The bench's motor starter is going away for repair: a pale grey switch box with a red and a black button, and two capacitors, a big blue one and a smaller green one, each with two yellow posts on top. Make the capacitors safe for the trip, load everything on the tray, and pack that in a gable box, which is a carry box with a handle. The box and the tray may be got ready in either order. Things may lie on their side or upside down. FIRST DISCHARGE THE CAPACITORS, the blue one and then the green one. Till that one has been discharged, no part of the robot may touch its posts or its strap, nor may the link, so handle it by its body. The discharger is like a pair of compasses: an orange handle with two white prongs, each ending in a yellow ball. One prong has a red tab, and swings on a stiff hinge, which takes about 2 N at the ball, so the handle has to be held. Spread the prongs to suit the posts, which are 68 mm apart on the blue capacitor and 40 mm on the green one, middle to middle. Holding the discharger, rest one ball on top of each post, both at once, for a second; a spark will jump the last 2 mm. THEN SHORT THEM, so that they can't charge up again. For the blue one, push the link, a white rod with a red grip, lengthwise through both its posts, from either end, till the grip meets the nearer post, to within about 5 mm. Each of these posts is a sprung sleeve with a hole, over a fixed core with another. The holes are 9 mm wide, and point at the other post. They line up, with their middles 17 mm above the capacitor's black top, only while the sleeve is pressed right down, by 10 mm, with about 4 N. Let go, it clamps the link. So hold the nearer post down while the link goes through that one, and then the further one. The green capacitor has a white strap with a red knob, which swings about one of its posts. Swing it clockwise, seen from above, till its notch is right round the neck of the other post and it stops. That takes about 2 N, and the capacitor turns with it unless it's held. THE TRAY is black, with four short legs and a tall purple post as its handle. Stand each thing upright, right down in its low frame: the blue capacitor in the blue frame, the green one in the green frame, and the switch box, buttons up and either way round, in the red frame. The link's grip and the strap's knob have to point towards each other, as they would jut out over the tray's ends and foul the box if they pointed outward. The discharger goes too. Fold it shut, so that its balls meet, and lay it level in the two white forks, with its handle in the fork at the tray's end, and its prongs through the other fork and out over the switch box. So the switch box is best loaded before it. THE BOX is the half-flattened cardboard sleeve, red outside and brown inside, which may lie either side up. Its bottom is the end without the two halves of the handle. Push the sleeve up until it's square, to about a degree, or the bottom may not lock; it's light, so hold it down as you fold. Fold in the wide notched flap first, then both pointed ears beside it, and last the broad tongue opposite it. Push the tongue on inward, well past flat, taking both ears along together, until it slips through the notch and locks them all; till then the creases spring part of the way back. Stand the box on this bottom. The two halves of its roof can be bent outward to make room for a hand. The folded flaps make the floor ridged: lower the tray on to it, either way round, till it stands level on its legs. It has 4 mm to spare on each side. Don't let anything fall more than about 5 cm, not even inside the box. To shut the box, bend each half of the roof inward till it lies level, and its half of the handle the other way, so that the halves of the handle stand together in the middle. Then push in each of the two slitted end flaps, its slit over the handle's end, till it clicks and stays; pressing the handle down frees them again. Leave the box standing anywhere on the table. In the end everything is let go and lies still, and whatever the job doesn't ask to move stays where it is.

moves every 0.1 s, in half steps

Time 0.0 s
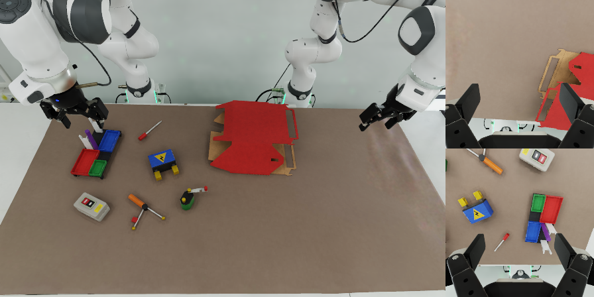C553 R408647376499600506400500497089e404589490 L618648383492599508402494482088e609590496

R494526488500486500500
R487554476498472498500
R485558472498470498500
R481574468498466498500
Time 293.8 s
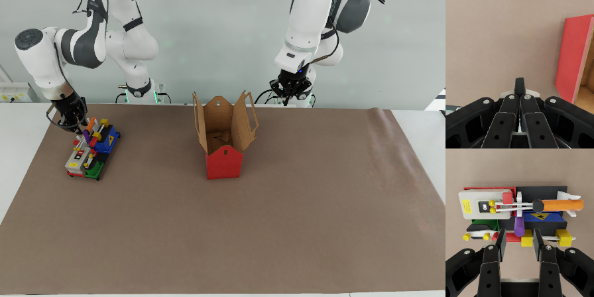C553 R380685407500600500515500599039e403586521 L556649410502600500401502485000e604587519

L532498523500504506500
L528498523500504506500
L526498523500504504500
L524498522500504504500
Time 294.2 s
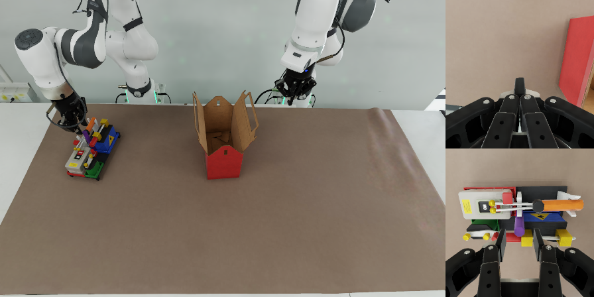C553 R380685407500600500515500599039e403586521 L559648410502600500401502485000e605586520

L522498520500506504500
L518498520500506504500
L514500518500506504500
L510500518502504504500
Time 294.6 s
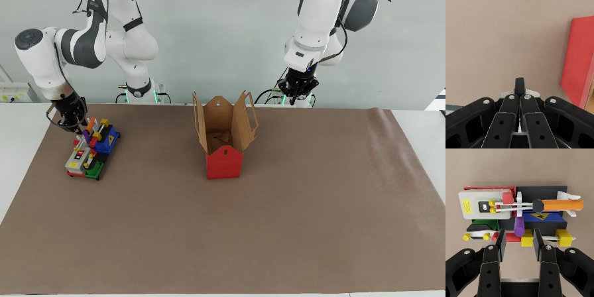C553 R380685407500600500515500599039e403586521 L561648411502600500401502485000e605586522

L508500518502504504500
L508500518500504504500
L508498518500504504500
L508498518500504504500
L508498516500504504500
L508498516500504504500
L508498516500504504500
L508498516500504504500
L506498516500504504500
L506498516500504504500
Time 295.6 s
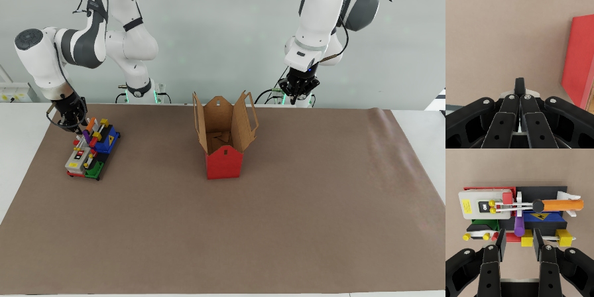C553 R380685407500600500515500599039e403586521 L562648411502600500401501486000e605587522

L502500514
L500500510
L498502508
L498502506
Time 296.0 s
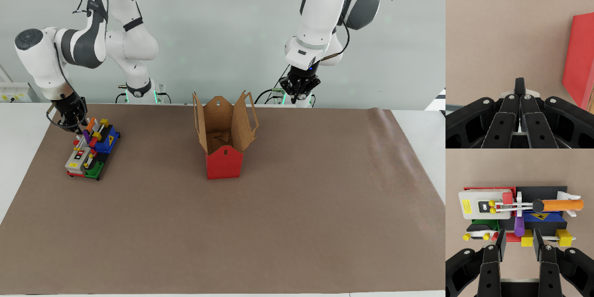C553 R380685407500600500515500599039e403586521 L562648412501600500401501487000e606587524

L496502504
L496500504
L496500504
L498500504
L498500504
L498500506
L496500506
L496500506
L498500504
R500514500 L498500504
R500524500 L498500504
R500532500 L498500504
R500536498 L498500504
R500532496 L498500504
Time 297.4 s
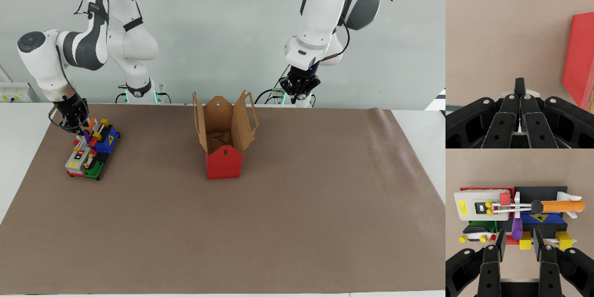C553 R380688408500600500515500599039e403586521 L562648412501600500401501487000e606587524

R500530494 L498500504
R498530492 L498500504
R498532490
R498534490
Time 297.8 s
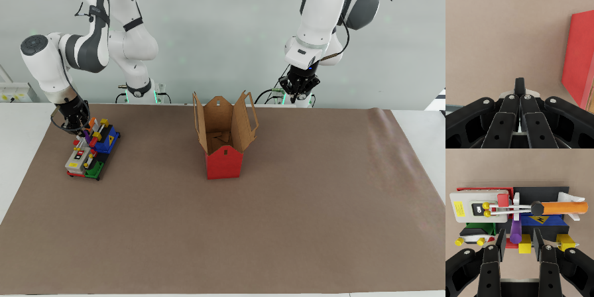C553 R380690408500600500515500599039e403586521 L562648413500600500401500487000e605587524

R498530490
R498524492
R498518492
R498514492
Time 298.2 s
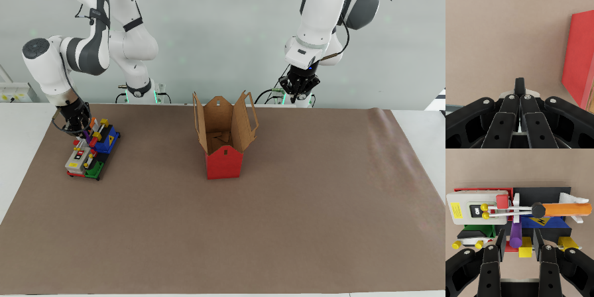C553 R380692408500600500515500599039e402586520 L562648413500600500401500487000e605587525

R498512492
R498512492
R498512492
R500510494
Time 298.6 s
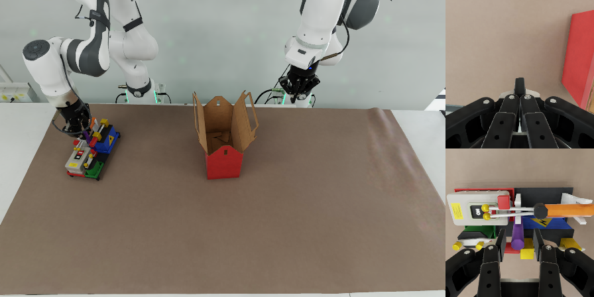C553 R380693408500600500515500599039e402586519 L562648413500600500401500487000e605587525

R500506496
hold
hold
hold
hold
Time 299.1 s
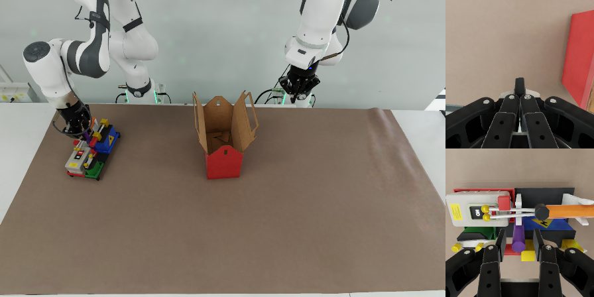C553 R380694407500600500515500599039e402586518 L562648413500600500401500487000e605587525

R500498498500500500461
R500498498500500500461
R500498498500500500461
R500498498500500500477
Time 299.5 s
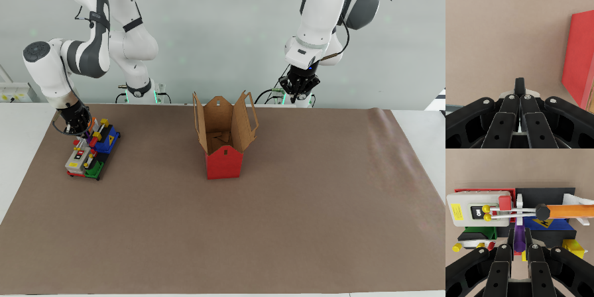C553 R380694407500600500515500599016e402586518 L562648413500600500401500487000e605587525

R500498500500500500484
R500498500500500500484
R500498500500500500484
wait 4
R504470500
R506440500
R534410503500498500490
R560384501500496500490
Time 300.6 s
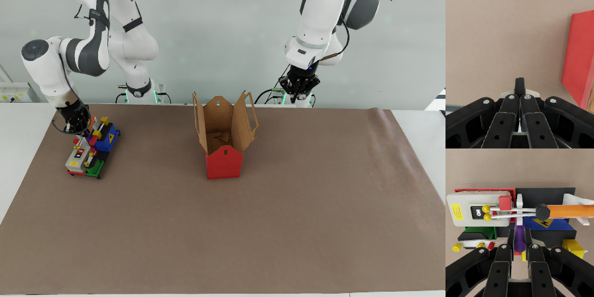C553 R382690407500600501514499599016e403586519 L562648413500600500401500487000e605587525

R586368504498494500490
R602362508496494500490
R606364512496494500490
R606366516496496502490
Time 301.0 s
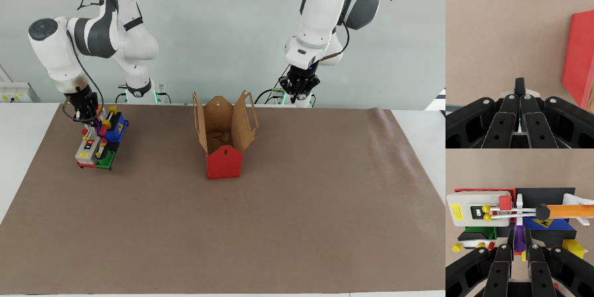C553 R396675407501600502508498600016e405586524 L562648413500600500401500487000e605587525

R602370516496496502490
R600370514496496502490
R600372512
R600372512496498500490
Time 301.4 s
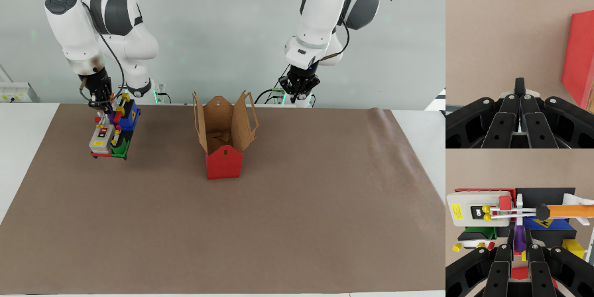C553 R412660409500600501504499600016e406587528 L562648413500600500401500487000e605587525

R598372512498496500490
R598372512
R598372510498496500490
R598374506
